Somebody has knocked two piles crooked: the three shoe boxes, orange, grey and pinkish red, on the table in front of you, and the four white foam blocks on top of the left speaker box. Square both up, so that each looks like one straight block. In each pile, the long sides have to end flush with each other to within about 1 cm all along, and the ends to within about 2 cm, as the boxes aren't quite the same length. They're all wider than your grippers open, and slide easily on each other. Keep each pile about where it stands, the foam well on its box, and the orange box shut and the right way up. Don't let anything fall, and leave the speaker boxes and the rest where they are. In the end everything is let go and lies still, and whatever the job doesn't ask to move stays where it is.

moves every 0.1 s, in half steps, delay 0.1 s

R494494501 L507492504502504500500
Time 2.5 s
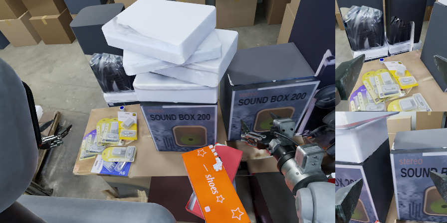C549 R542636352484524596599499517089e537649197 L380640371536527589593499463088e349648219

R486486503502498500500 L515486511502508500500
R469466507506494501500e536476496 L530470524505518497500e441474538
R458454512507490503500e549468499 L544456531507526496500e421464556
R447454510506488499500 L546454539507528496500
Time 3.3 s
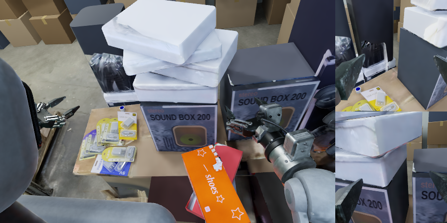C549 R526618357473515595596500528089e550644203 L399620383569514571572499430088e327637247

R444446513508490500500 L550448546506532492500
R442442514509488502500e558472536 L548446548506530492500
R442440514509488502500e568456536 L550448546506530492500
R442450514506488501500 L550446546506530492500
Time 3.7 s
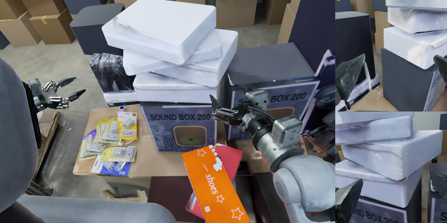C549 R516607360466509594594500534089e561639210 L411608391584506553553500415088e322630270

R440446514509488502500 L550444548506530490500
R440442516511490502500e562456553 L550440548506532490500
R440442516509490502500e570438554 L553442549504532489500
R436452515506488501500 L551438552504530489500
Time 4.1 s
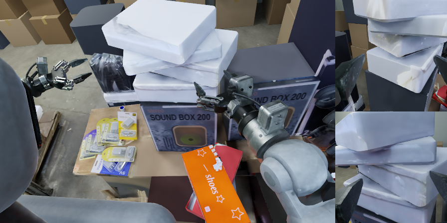C549 R506597363461503592592500539089e571633219 L420598398594499534534500406088e327629291

R438448516508488500500 L551438550504530489500
R444454515508490500500 L543444545502526489500
R452460515506494501500e544436557 L539452542500522492500
R465474510504496501500e532446540 L526470531499516494500
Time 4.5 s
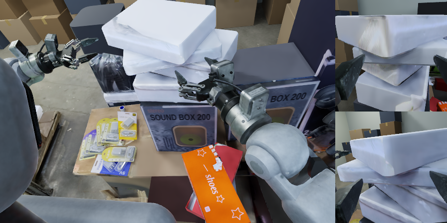C549 R495587366455497589589500545089e581622231 L431586406599491512513500401088e340628314

R477486505 L515480521499510496500
R490496502 L505494511
R496498501 L501498506
hold
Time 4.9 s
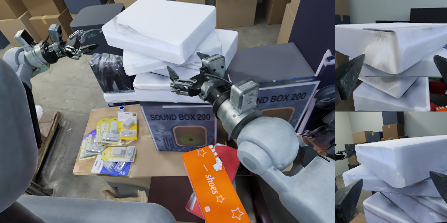C549 R493586367454497589589499546089e584617235 L432584409599490510510499400088e344626320

hold
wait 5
R499498515502500501500 L515500503
R500498527507500503500 L529500508
R499504541507500503500 L544500512
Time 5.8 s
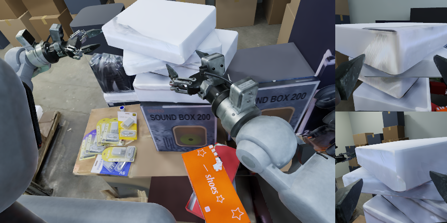C549 R492584369454494589589499546089e585614237 L435585409599490509509500400088e346626321

R497504550507502504500 L551498515
R484506530 L538498497
R468504505 L520498479
R476490493502496500500 L505492478e482500484
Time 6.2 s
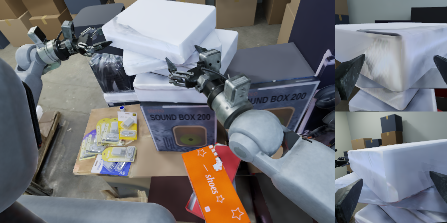C549 R491586376457491590590499544089e587608244 L443584410599490510510500400088e348627322

R488482494502492501500 L502486483500498500500e480496486
R512486499502488500500e507466478 L512490473500488500500
R530496505500484500500 L517496459502482500500
R549504515500480498500 L525500439502476501500
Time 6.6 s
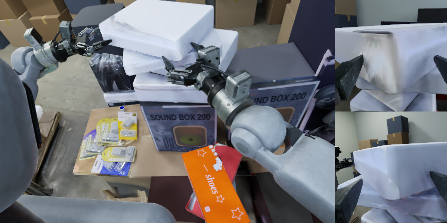C549 R492583375446489583584499554089e588606242 L443583407597490524524499403089e342631313

R556506522500476498500 L529496430502470500500
R569506531498474500500 L540496415502470500500
R570502535500472500500 L546498415502466501500e470528425
R567502540500474498500 L552496414502466501500e478520439
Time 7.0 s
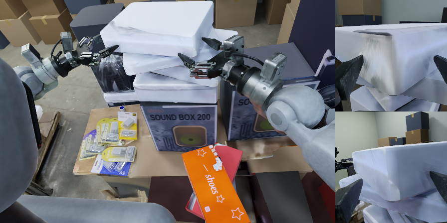C549 R504584380429490570570500571089e588605244 L448583397586490551551499414089e338639301

R561500541499474496500 L554496415502468501500
R548486538502476501500 L553496426502472500500
R540482538503478505500 L552494432502476500500
R527490529503482503500 L543498447500482500500e505498513
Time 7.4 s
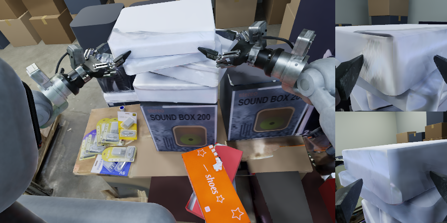C549 R512585386419491558558499581089e586612254 L455583388572491569569500428089e338643296

R518494523502488501500 L535500457502490500500e492480518
R507500511502492501500 L521508475
R499504504 L511512487
R500506502 L494508499e469470491
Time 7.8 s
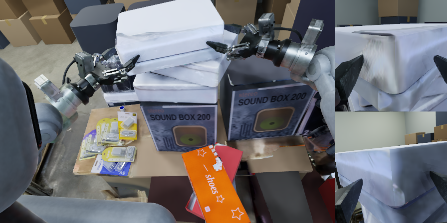C549 R516585389416490553554499584089e584617262 L459584383569489572572500431089e337641297

R507502504500500500500 L484506504e458460487
R505500505 L486504503
L494504501
hold
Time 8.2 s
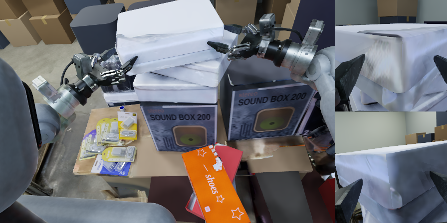C549 R516585390416489553554499584089e584617262 L457584383569490571572500430089e333638296

hold
R505510497 L495512497
R513518493500500498500 L490522494498500500500
R515542492497500495500 L486542495495498503500
R511558493494500493500 L486556495495498505500e473486463
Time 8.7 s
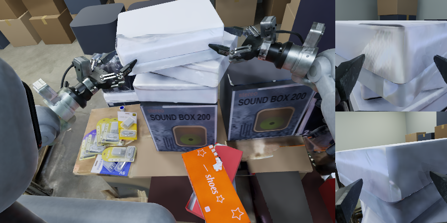C549 R518588389416491553554498584089e584617261 L455589383569492572572499431089e332637293

R497556503495500495500 L502552501495500505500e488494482
R485548514495498495500 L518546508495502505500
R475526500 L527522502
R471506482 L531508491
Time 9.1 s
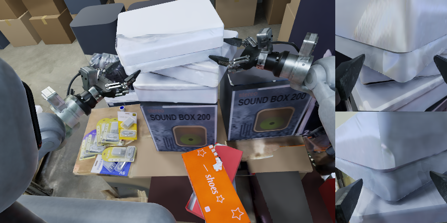C549 R516597390416495554554499584089e584617260 L458597383569496572572500430089e331637291

R481492480502500500500 L521492491
R489488486500500500500 L509484496500504500500
R490488484500506502500 L505486505500512500500
R489492480502510501500 L503492514502516500500
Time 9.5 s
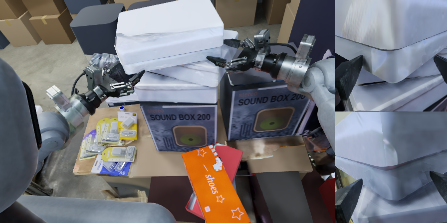C549 R516596390419495558558499581089e585615256 L460596383572496570570500428089e332638294

R485502473500514500500e512470444 L500498527502518500500
R485502473500518500500e514452435 L501500533500524500500
R480502468500522498500 L502498543500526500500
R482506467498522499500 L501498549500526498500
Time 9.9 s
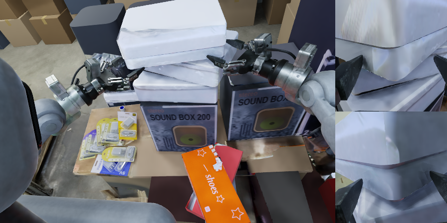C549 R517594387430493571572499570089e588607246 L461596388583496556556501417089e331634296

R475512471497510497500e506436466 L499498533498514499500
R472518478495514497500e492524467 L502500534498516500500
R481504480499524502500 L513498536500528500500
R475496473500522502500 L512498551500528498500
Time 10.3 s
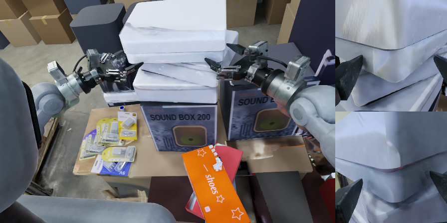C549 R517597385445496583583499555089e588603236 L462596396592496540540500408089e336632305

R471494474502522501500 L512498551500528498500
R472492478502520501500 L512498544500524500500
R468496479500514502500 L512496542500520500500
R474498486500510500500 L513496528500516500500
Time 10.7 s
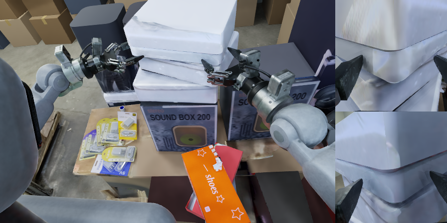C549 R516596383459495591591499541089e585610232 L464596404597496525525500403089e342630315

R476502487500506500500 L511500520500512498500
R481508490 L508504508501508498500
R486510491 L505510505
R496508499 L497504513
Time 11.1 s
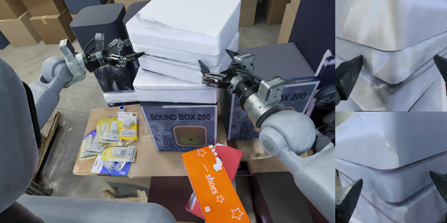C549 R514597382462495592593499538089e585611232 L464597407598495520520500402089e346628320

R501504506500500500500 L488500527500504500500
R501506504 L491500523
R498504500 L495502514
hold
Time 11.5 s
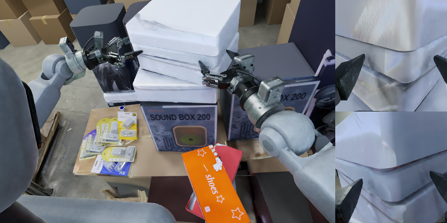C549 R514597382462495592593499538089e586610232 L463597411598495518518500402089e347628321

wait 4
R485502497 L505500486
R472502494 L510500473
R475494491 L510494479
R483488490 L506486490
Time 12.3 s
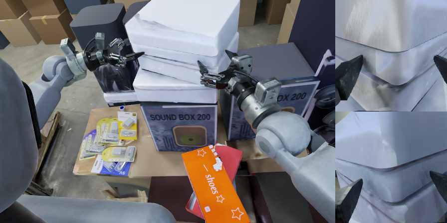C549 R513597382464495593593499536089e586609233 L464597409598495519519500402089e347628321

R491490490500498500500 L513488493500504500500
R498494490502500500500 L519492492
R498502492 L517502492
R497506495 L511508493
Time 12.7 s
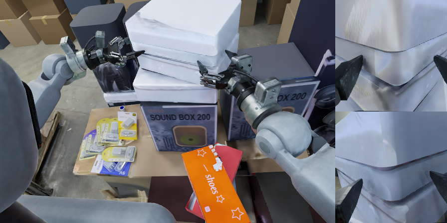C549 R514597382464495593593499536089e585610232 L465596409598496519519500402089e348628322

R498504500500500500500 L498504509500506498500
R505500505 L489502523500506498500
R509518494 L478518520499502502500
R514538482496500499500 L469536507499498504500
